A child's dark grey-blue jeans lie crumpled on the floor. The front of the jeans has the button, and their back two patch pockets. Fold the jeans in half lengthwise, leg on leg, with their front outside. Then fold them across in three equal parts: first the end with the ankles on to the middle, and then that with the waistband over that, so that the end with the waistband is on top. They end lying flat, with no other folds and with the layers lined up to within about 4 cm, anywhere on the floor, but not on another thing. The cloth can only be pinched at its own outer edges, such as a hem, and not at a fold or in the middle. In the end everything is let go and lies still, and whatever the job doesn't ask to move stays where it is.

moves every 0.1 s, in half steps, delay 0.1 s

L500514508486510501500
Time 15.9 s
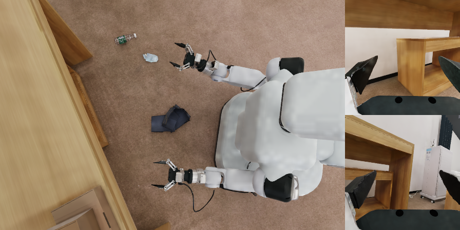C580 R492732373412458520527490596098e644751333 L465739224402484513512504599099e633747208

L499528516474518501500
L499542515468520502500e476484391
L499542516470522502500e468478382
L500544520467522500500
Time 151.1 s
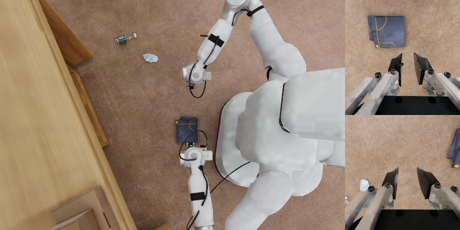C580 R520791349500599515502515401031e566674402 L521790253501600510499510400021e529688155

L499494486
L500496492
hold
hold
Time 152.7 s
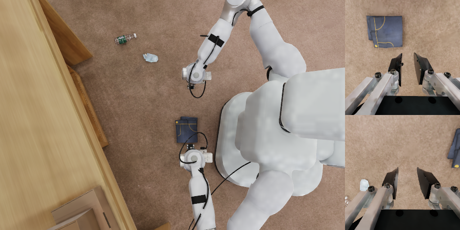C580 R520791349500599515502515401031e566674402 L521790251501600510499510400021e531687153

done
